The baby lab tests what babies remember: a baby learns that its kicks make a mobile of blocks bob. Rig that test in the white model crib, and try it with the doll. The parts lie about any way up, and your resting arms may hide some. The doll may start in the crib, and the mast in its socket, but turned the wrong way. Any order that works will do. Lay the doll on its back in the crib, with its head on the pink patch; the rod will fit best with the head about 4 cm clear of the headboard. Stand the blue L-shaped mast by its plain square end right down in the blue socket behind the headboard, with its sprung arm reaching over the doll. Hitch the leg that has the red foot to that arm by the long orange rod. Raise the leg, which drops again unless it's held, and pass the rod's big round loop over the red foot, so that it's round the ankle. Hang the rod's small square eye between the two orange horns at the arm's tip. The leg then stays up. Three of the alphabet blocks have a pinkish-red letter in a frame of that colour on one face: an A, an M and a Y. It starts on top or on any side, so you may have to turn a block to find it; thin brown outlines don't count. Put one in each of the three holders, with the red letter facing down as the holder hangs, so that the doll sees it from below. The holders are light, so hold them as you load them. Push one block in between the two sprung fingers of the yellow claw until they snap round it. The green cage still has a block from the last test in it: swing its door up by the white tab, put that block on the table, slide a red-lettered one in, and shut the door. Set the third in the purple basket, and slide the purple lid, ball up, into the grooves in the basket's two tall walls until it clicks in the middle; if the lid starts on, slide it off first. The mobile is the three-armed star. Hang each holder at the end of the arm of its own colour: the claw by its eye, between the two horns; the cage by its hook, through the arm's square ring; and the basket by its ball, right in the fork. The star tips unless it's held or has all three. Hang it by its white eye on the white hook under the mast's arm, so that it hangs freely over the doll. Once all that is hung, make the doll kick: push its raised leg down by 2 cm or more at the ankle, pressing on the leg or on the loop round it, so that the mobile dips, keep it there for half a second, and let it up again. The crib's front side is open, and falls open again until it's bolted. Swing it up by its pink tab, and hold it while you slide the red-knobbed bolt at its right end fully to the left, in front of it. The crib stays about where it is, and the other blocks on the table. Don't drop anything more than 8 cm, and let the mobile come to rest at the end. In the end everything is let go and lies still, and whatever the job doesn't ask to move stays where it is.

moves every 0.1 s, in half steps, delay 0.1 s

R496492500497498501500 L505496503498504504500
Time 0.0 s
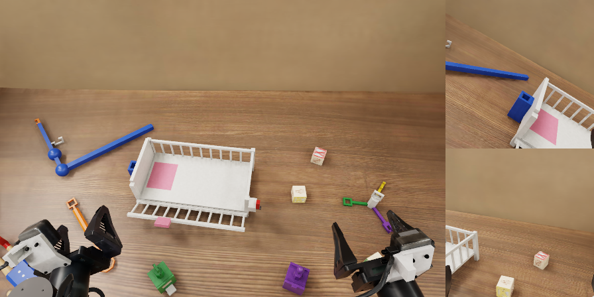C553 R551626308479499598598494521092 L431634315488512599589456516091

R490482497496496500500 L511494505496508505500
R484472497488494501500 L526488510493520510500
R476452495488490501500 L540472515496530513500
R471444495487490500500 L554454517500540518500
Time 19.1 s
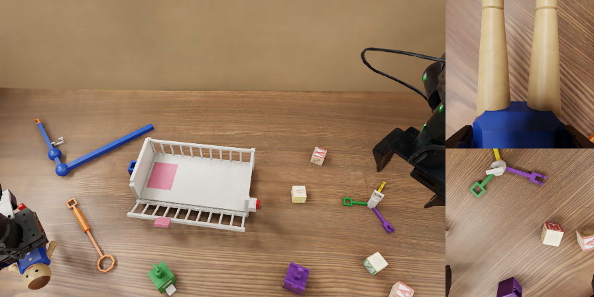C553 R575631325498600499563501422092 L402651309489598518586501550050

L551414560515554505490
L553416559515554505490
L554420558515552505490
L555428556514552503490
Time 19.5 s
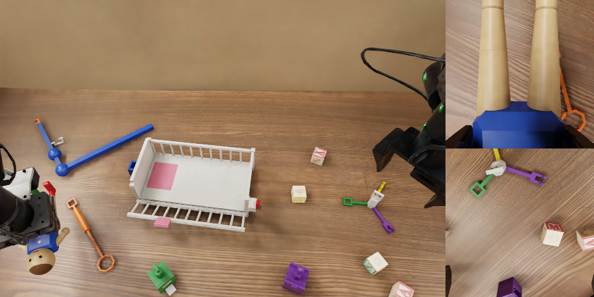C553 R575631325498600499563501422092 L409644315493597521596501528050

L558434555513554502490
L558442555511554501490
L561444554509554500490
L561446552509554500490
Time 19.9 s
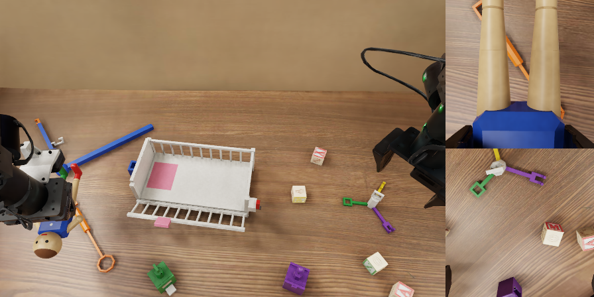C553 R575631325498600499563501422092 L418639321499598522600500502050

L561448552512554499490
L562452550512554499490
L565454549510554498490
L565456549510554498490
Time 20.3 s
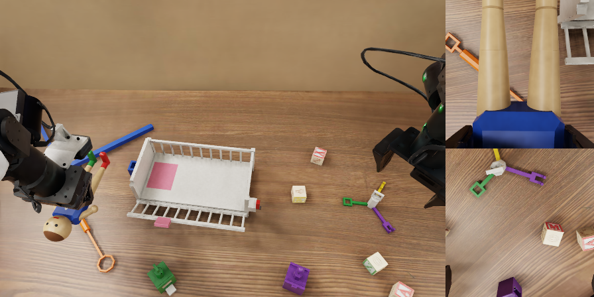C553 R575631325498600499563501422092 L427636327505598521597500475050

L567458550511554496490
L568462548511556496490
L569466547511556496490
L569468547511556496490
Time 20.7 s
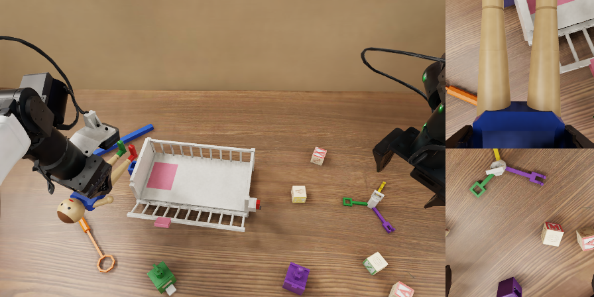C553 R575631325498600499563501422092 L436635333511598518587499450050

L569470545511556496490
L569472545512556494490
L569476545510556494490
L570478543510556494490
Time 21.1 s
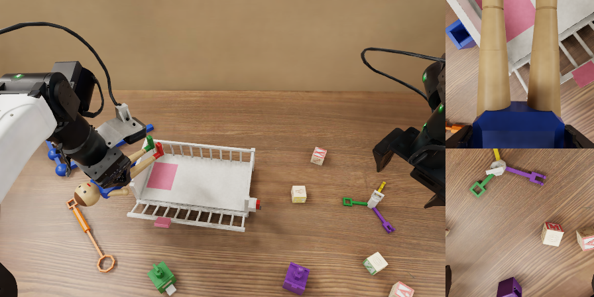C553 R575631325498600499563501422092 L444635339516598514570498428050

L572482544510556494490
L572484544510556494490
L573486542510556494490
L575490543510556494490
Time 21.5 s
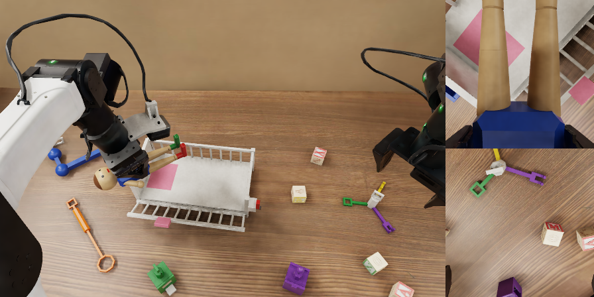C553 R575631325498600499563501422092 L453638345520598509548498412050

L575492543511556492490
L574496540509556491490
L572498539509554491490
L568498533509552491490
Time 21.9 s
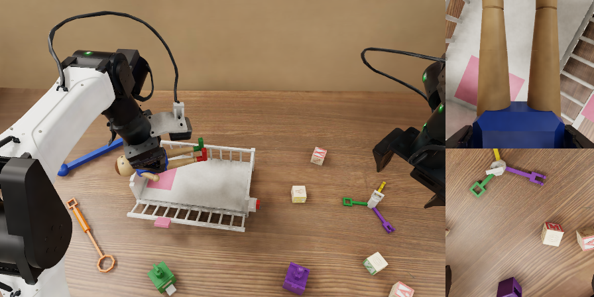C553 R575631325498600499563501422092 L463643352522597502520497402050

L564496529509548491490
L549486519509534491490
L543486516509528491490
L540484515508526493490
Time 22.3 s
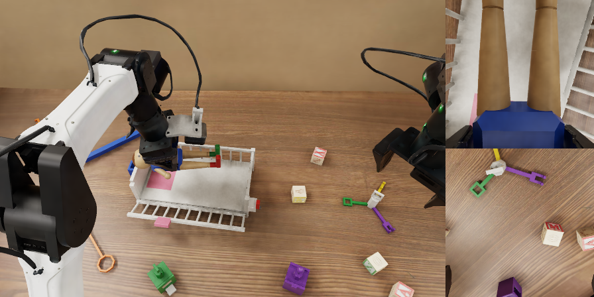C553 R575631325498600499563501422092 L468646354523597498504497400050

L539484512506522492490
L538488509506520492490
L535486510506518492490
L534484512506516492490
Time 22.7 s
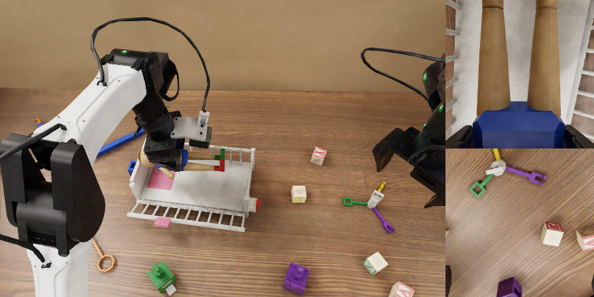C553 R575631325498600499563501422092 L470648355522597496495497400050

L534484512506516492490
L536486509506516492490
L534484508506516492490
L530478506506512492490
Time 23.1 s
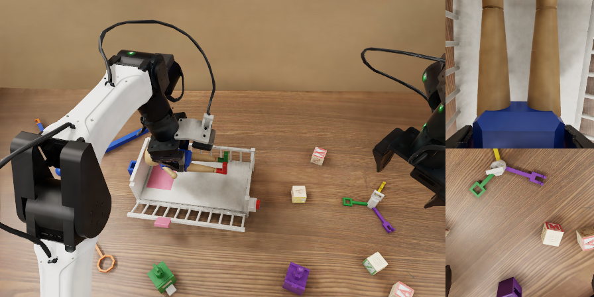C553 R575631325498600499563501422092 L472651356522597495488497401050

L528474507507508490490
L523472507506504492490
L523472507504504491490
L523472507504504491490
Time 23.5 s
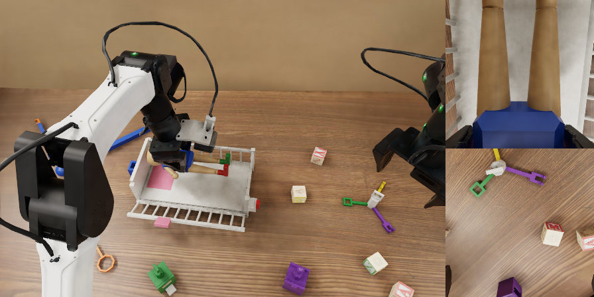C553 R575631325498600499563501422092 L473650356523597495486498401050

L521478503504504491490
L513490500
L507494499
L502494501
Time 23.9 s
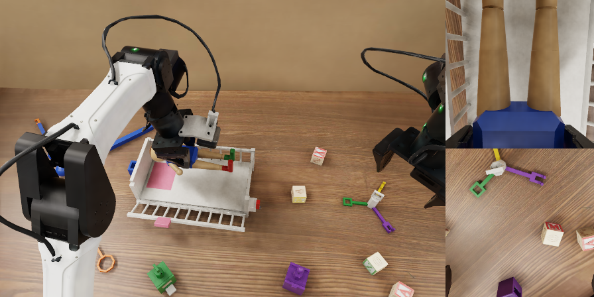C553 R575631325498600499563501422092 L475648357526596496485500401050

L500496500
hold
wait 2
L496522489496498503490
L492544480491498505490
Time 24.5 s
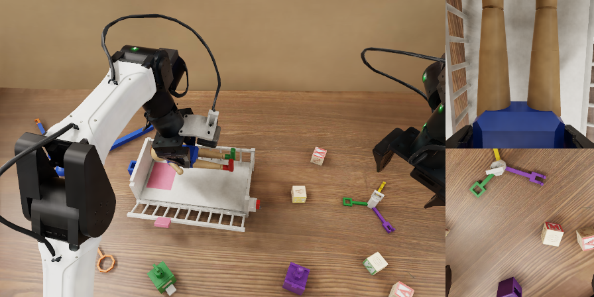C553 R575631325498600499563501422092 L475648357526596496484500401050

L493560479491498505490
L494558486
L495538491
L495532491499498502490
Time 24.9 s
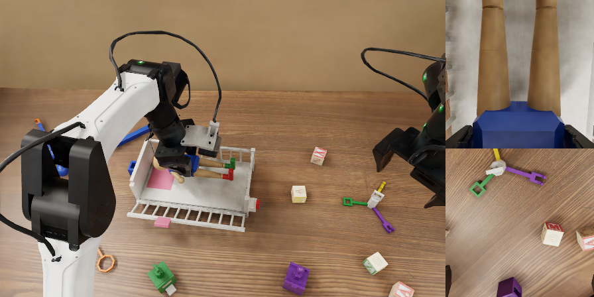C553 R575631325498600499563501422092 L475656356526596493484497401050

L496534494
L495530491
L495526491499500502490
L495526493
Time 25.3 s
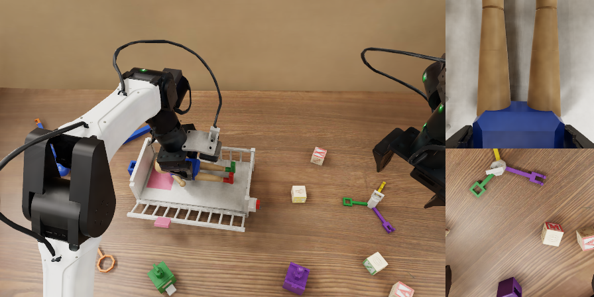C553 R575631325498600499563501422092 L475660356526596495484499401050

L494526490
L494520490
L495522493499498502490
L495526496
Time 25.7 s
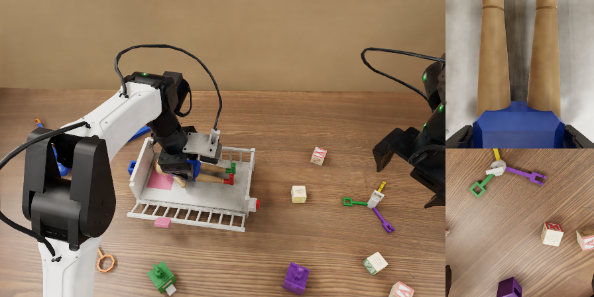C553 R575631325498600499563501422092 L476662357526596496484500401050

L496526494499498502490
L495520491
L494518488
L494514488
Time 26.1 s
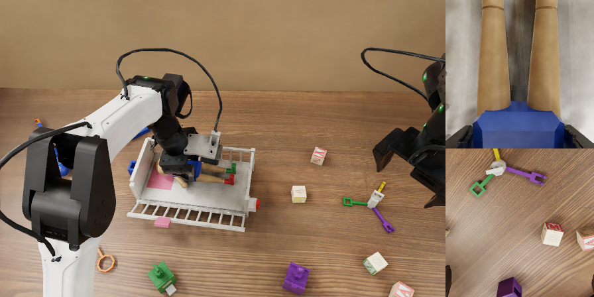C553 R575631325498600499563501422092 L476663357527596497484501401050

L494514488
L494514488
L495510491
L497502496
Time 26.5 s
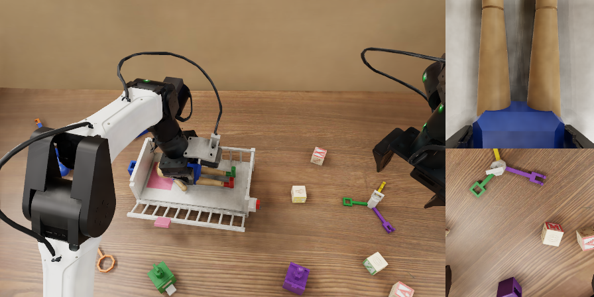C553 R575631325498600499563501422092 L475665356526596496484500401050

hold
hold
hold
hold
hold
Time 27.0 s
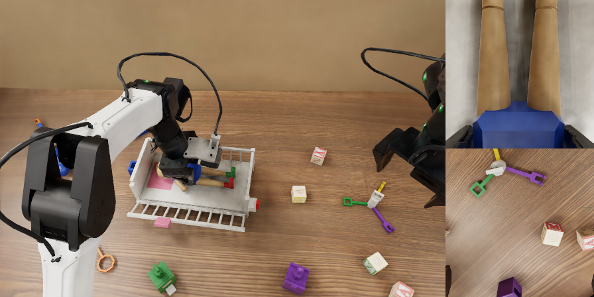C553 R575631325498600499563501422092 L475665356526596496485500401050

L496500498499500502514
L496500498499500502510
L497498501499500502506
hold
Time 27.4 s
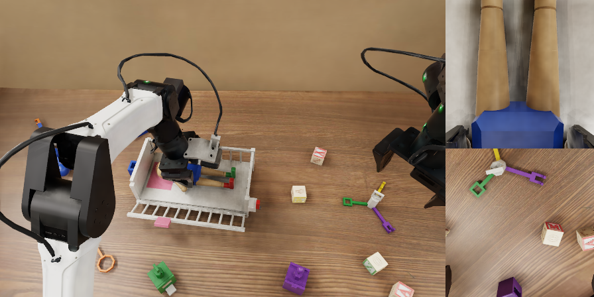C553 R575631325498600499563501422092 L475665356526596496485500401060

L498498504
L498498504
L498498504
L498498504
L496486509504500500500
L490474515507498499500
L489464514507498499500
L490454515507500499500
L489446517508500497500
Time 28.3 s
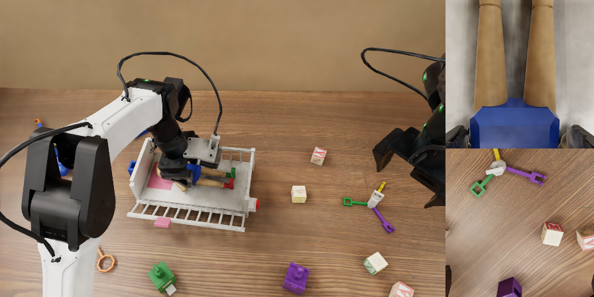C553 R575631325498600499563501422092 L475663355525597494485498401060

L488442521510500498500
L487444518508500497500
L487444518511500496500
L485446513508500497500
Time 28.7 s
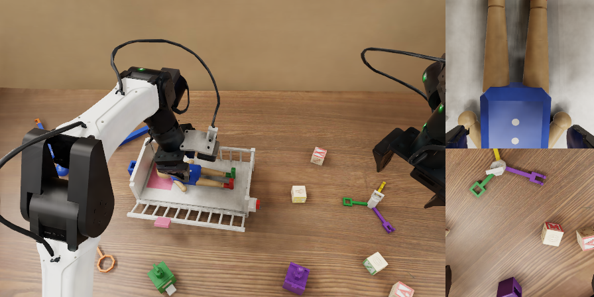C553 R575631325498600499563501422092 L473657356524597495486498401060

L482446505504502497500
L487456509506502496500
L493468514509502495500
L497480512508502497500
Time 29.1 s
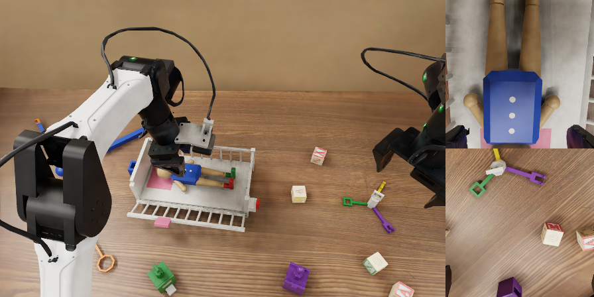C553 R575631325498600499563501422092 L472653356524597494487497401060

L497480512508504497500
L497480510508504497500
L497480510508502497500
L497484507506502496500
L497486507506500496500
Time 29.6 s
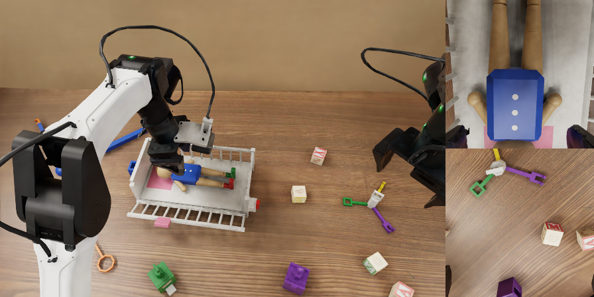C553 R575631325498600499563501422092 L471652356525597495485499401060

L499492506
L502496501
L504502500
L504504500
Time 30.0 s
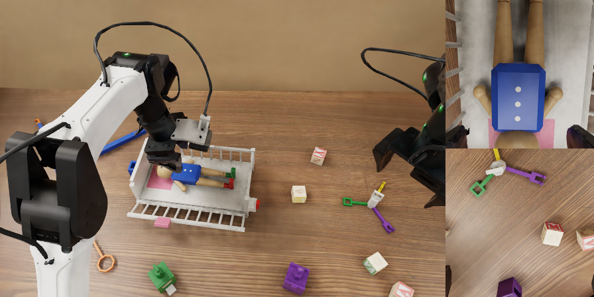C553 R575631325498600499563501422092 L471650357525597496485500401060

L504502500
L504504497
L504504497
L502504496
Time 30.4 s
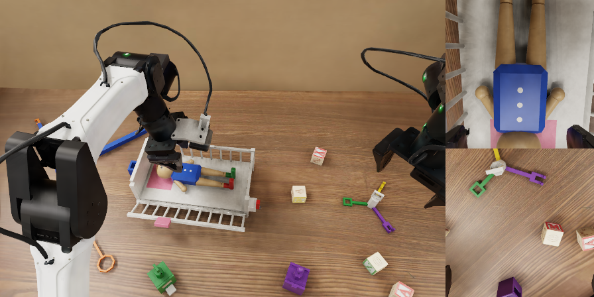C553 R575631325498600499563501422092 L471650357526597497485501401060

L502504496
L500504496
L499504497
L499504497
L499504497
L499504497
L499504497
L499504497
L499504497
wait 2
